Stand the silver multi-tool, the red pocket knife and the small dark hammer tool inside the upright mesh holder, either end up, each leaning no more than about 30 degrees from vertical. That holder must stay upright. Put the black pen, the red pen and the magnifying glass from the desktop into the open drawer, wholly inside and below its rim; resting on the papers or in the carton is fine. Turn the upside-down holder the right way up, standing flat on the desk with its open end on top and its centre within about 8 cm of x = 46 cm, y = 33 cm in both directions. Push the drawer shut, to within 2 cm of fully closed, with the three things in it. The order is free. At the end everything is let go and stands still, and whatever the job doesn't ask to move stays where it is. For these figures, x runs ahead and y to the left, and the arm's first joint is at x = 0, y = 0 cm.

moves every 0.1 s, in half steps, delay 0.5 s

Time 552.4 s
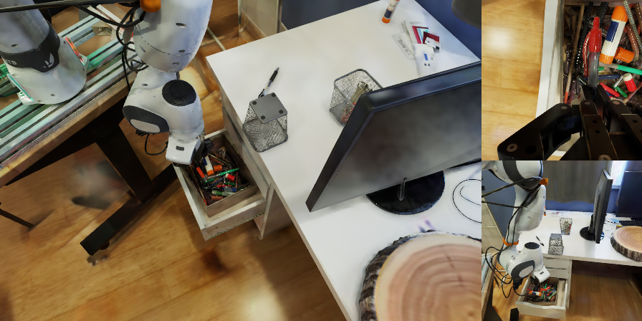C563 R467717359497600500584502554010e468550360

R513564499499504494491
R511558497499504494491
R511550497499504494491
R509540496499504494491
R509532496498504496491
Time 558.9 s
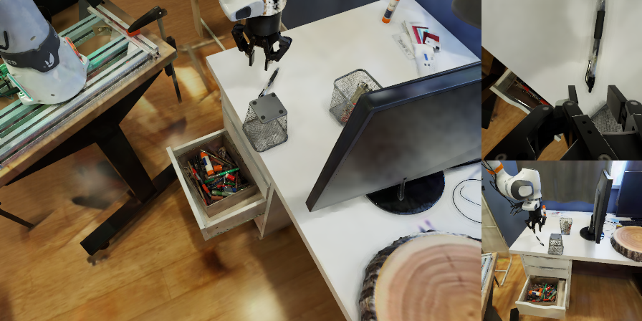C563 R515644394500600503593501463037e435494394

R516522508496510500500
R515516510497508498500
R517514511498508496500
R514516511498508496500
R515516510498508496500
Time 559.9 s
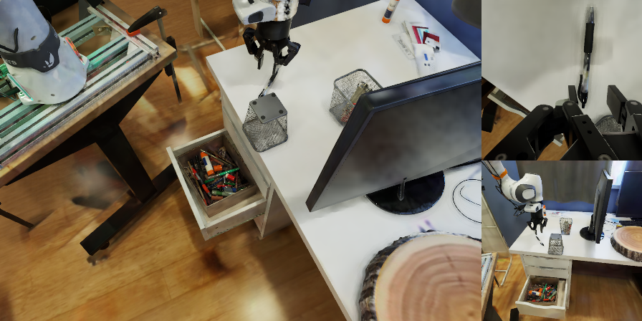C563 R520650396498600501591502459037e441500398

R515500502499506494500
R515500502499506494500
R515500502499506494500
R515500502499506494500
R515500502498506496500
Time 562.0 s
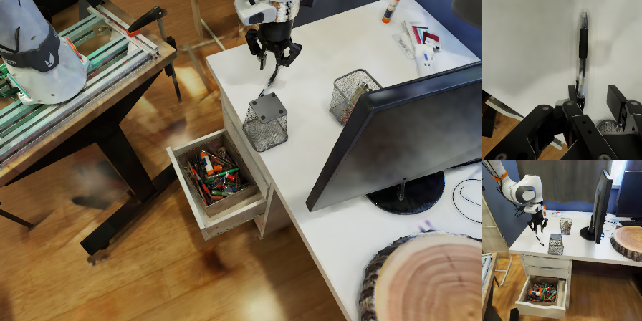C563 R522651397500600501590501456037e442501398

R500498496
R501514498
R502530501
R504550505
R504562509
R504564512
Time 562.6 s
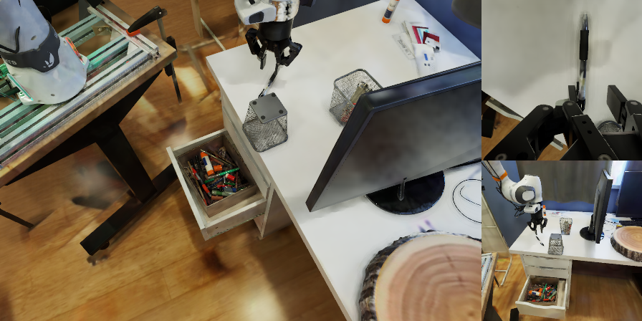C563 R522651397500600500590500456037e443502399

R507558511
R509546508
R508534505
R508524505
R506520506
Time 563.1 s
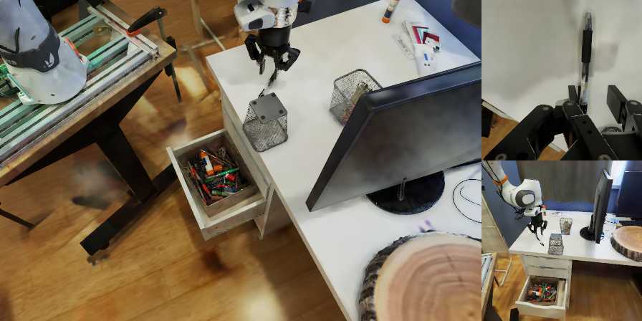C563 R521657398500600499590500457037e445505400

R506520506
R505520508
R503522507
R504518505
R502512504
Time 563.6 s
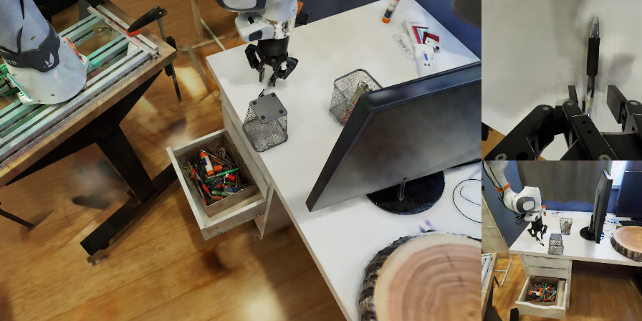C563 R522665398500600498590499457037e450510402

R503506502
R503502502
R503500502
hold
hold
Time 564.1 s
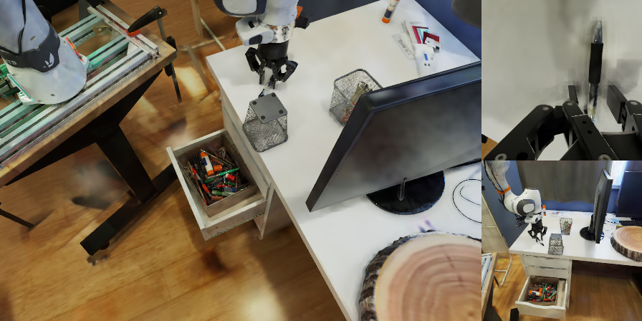C563 R522668399500600498590499456037e452512403

hold
hold
hold
hold
hold
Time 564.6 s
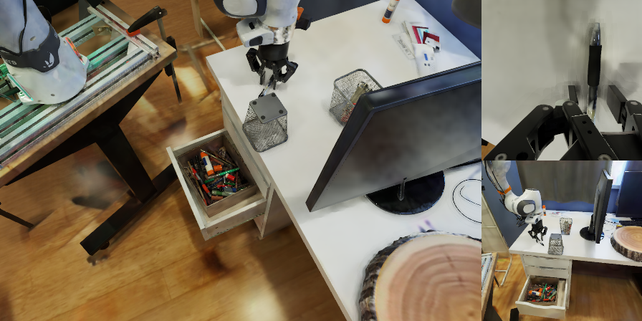C563 R523669399500600499589500455037e452513402

hold
hold
hold
R499500502500502500464
R499500502500502500464
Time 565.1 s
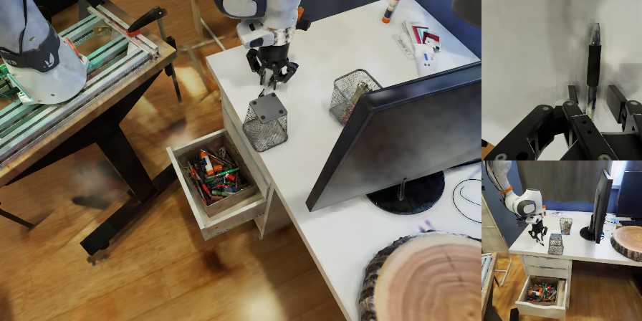C563 R523669399500600500590500456037e453513401

R499500502500502500467
R496494500500502500476
R496494500499502502485
R496494500499500502491
R496494500499500502491
R496494500499500502491
R496494500
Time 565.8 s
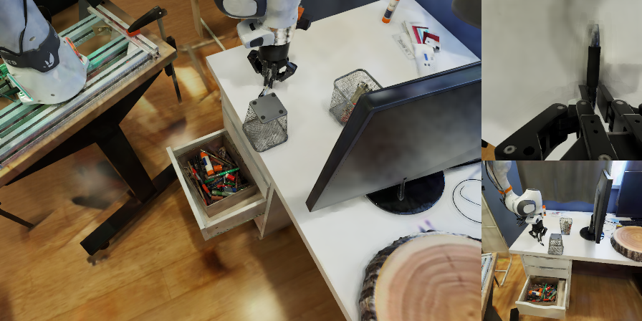C563 R523669400500600500590500456013e452513401

R496494500
R496496500
R496494500
R494472498
R492450497
R472426487499494502491
R452410479499488502491
R420430469498476503491
R399454462498468503491
R392478461496466502491
R393490456497462501491
R397496454496460500491
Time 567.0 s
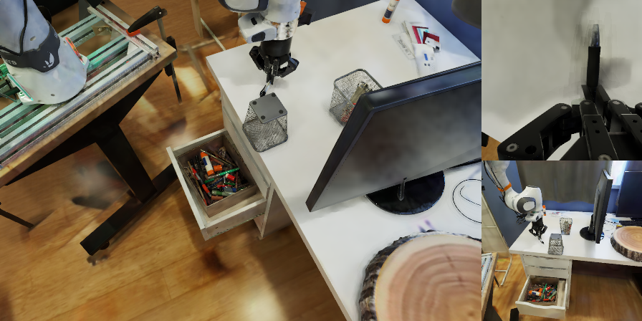C563 R524664399500600500590500457010e450510401

R403496458498462499491
R406494462499462497491
R405494464499460497491
R411492465499462497491
R409496464499458497491
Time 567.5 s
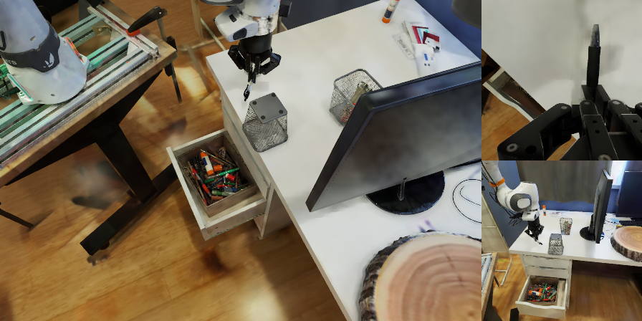C563 R509658394498600499597502474010e442501397

R410498462499456497491
R426498468499462497491
R430504465501458498491
R434510463502452497491
R438520459502448497491
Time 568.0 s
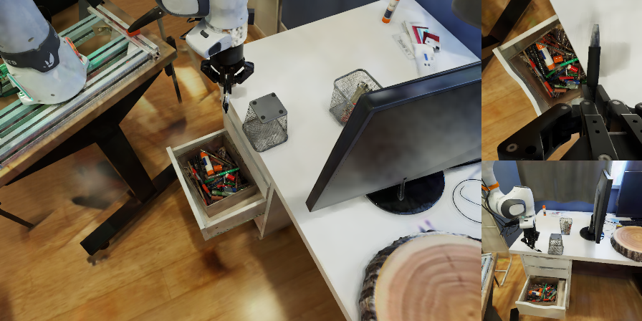C563 R492660386498600497600502498010e439497393

R442530454501446498491
R456542453501444498491
R470554457501444498491
R487566461503444499491
R500574462503444499491
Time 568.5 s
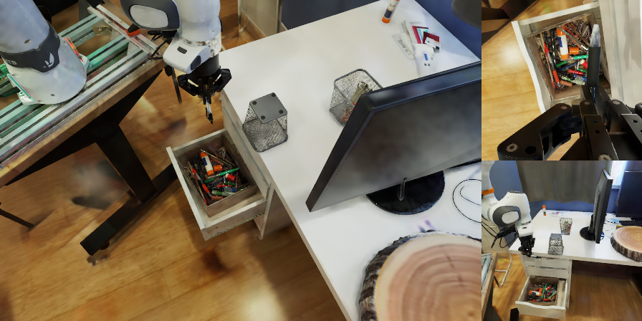C563 R479663379498600496597503524010e439496387

R515582462503442499491
R524586458504442498491
R528590456503442499491
R527592453503444499491
R529592454503444499491
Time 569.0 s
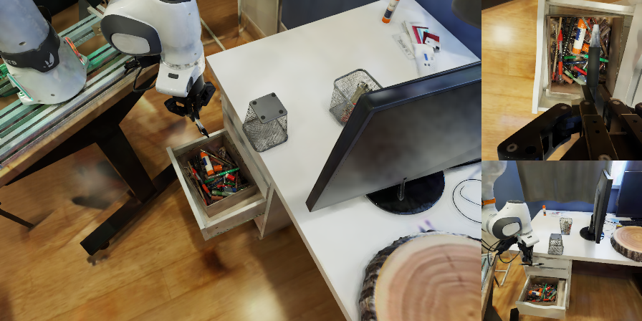C563 R471670371499600496583503556010e445501379

R528594456504444498491
R527600460504448498491
R526604462504452498491
R520582475502466497491
R519584481502472497491
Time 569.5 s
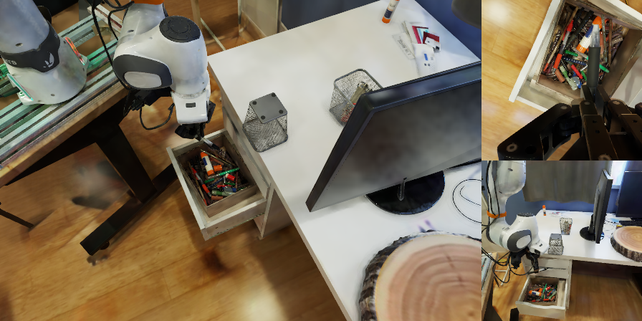C563 R474683363499600498558503581010e455514371

R518588486502472497491
R516578489502476497491
R516588489502478497491
R516596489502480497491
R515592491502484497491
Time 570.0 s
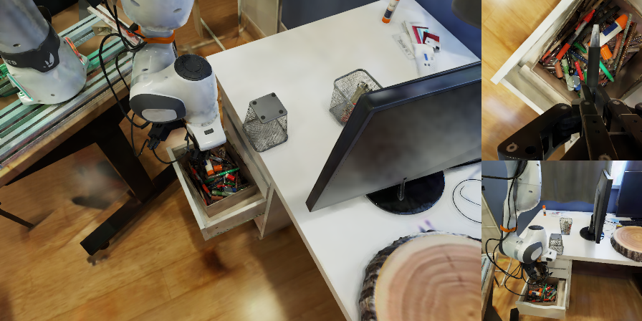C563 R478697357498600499533502594010e463529365

R514600492503486495491
R515604495503488495491
R515606498505490496491
R515604502505492496491
R515596507505494496491
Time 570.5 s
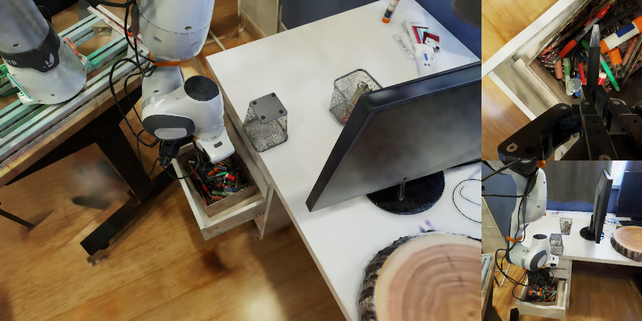C563 R480711355498600498521502598010e467542363

R511584509505496496491
R510572511504496498491
R508560510
R506550509
R504542509
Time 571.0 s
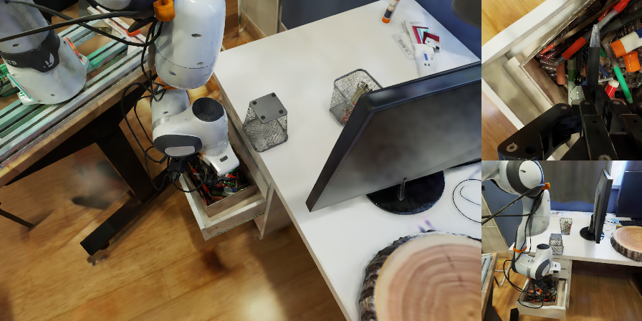C563 R482726353498600498515502599010e469558362

R502536508
R499534509
R497532508
R496532510
R495528508
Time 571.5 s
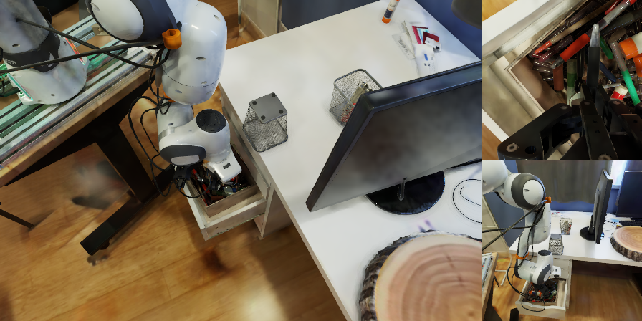C563 R484736353499600498514502599010e469568362

R495522508
R495516508
R495512508
R495510508
R493510507
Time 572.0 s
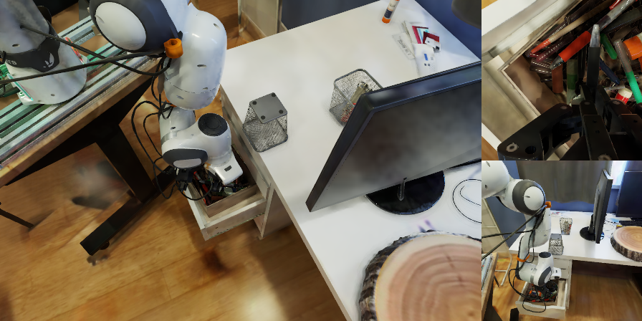C563 R485740353500600498513502599010e468572361

R495506504
R496504502
hold
hold
hold
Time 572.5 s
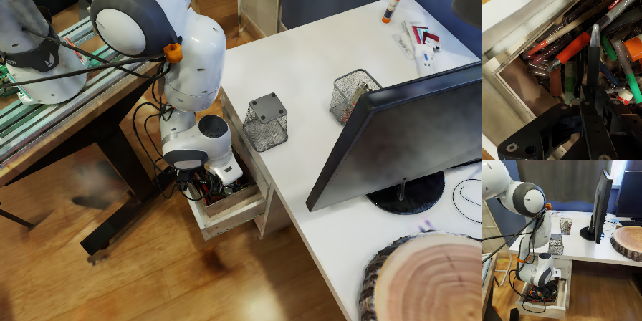C563 R485742354499600499514501599010e468574361

hold
hold
hold
hold
hold
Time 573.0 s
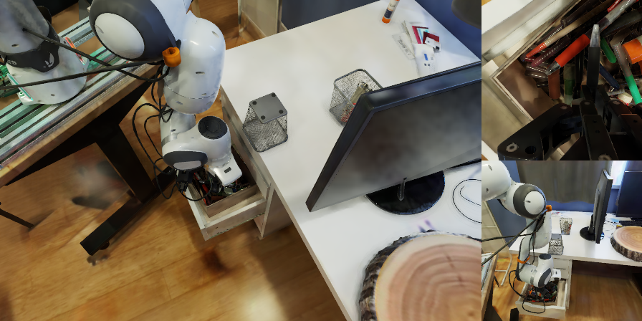C563 R484743354499600500514500599010e468575360

R500500500500500500515
R500498500500500500515
R500498500500500500514
R500496500500500500506
R498482499
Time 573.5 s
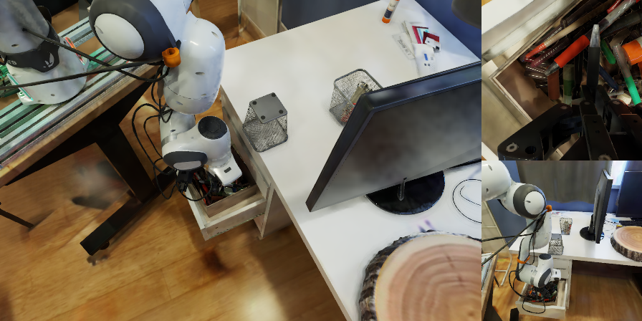C563 R484743355499600500513500599010e468575360

R498468496
R490426489
R483386482501498498500
R458376462500490496500
R435376445500480496500
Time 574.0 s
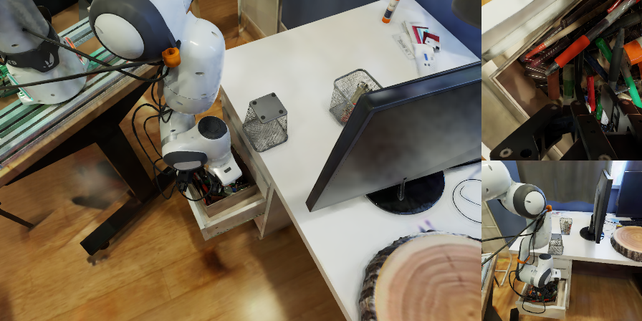C563 R484743355499600500513500599025e468574360

R416408435502474494500
R408438435503472492500
R412462437502470489500
R433474456501476491500
R440482457501476491500e482502458
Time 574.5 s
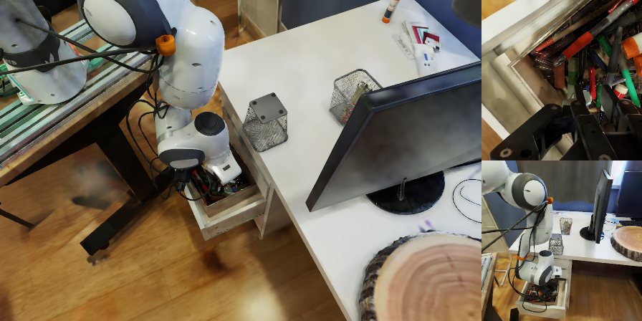C563 R483733351501600500510500600025e468567358

R443488455501474491500e475506449
R437488446502470489500
R447488450502478489500
R444498446500476488500
R444508446500474488500
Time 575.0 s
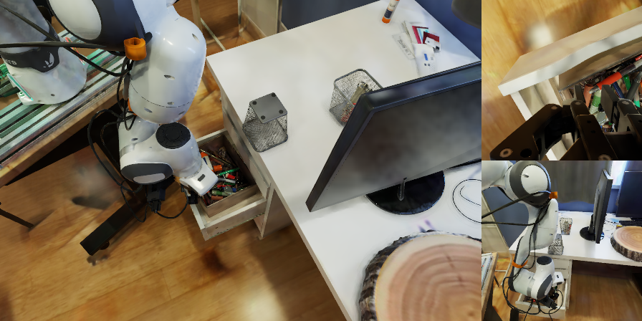C563 R468726339504600502492499600025e465562349

R452514449500474488500e449526430
R472540459500482488500
R494564468500488488500
R512574481500492488500e451570455
R536574499503494488500e458566466
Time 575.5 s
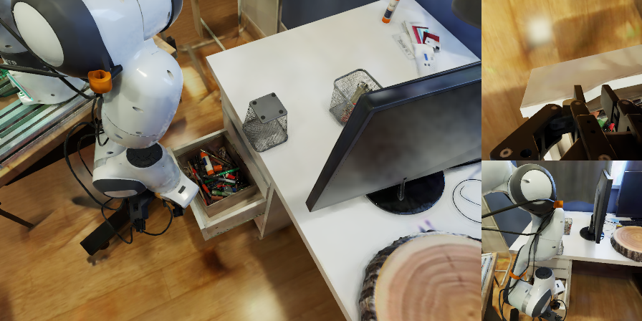C563 R456726330507600504476498597025e459565339

R551566509503498488500
R568544512501500487500
R578524519501500487500
R586512526501500487500e492510495
R591504529504502486500e491506492
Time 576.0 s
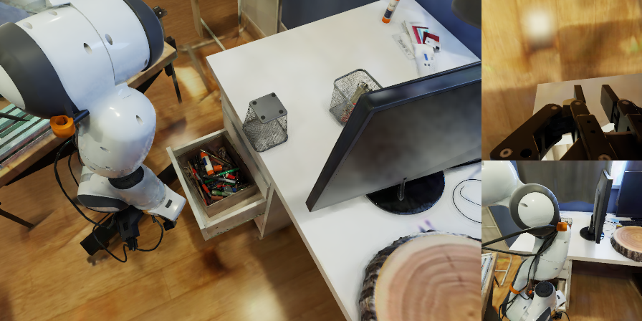C563 R450734324510599506466498594025e451572329

R578500526503502488500
R596494532506504483500
R607494537505502482500e495510497
R614494541506502480500
R594494531503504483500
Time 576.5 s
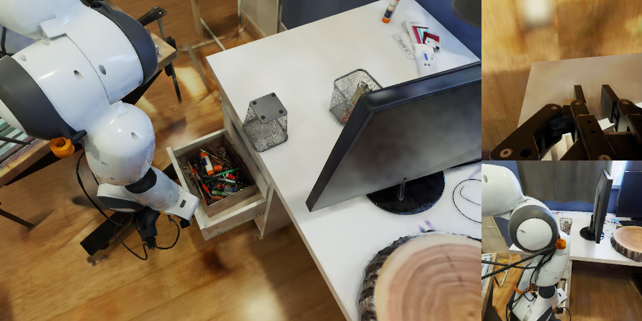C563 R461741329517598509464497593025e447579327

R594492531505504482500
R593496533503504483500
R581498530502502485500
R584500532504502486500
R586500533504502486500e499524509
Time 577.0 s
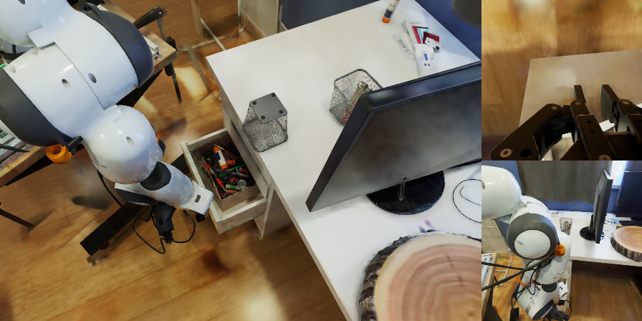C563 R475741335523596513464496593025e446580325

R587500534504504486500
R589500535504504486500
R586500533503504488500
R580502531502504489500
R566502527501504491500
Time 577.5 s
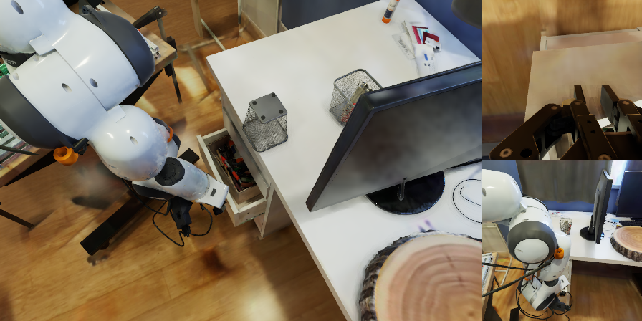C563 R489740340531594516464496593025e446582326

R554504522501502491500
R546506522500502493500e505518515
R537506521
R530506519
R529504518
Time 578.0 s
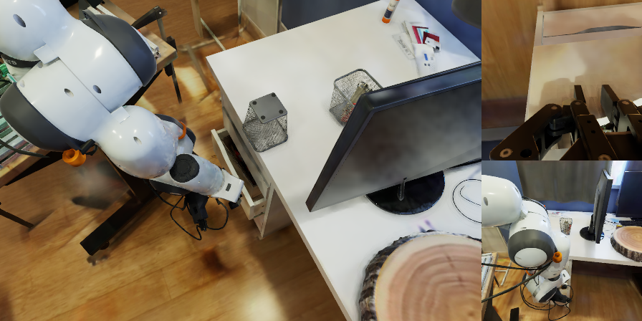C563 R502740345536591518465495594025e446585327

R523504517
R523504517500500496500
R524504518e504514512
R524504518
R521504516
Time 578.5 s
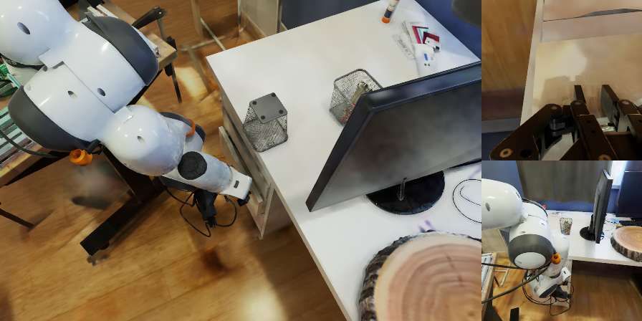C563 R508740348539590519465496594025e446587328

R518504513
R513504513
R510504511
R510504511
R510504511
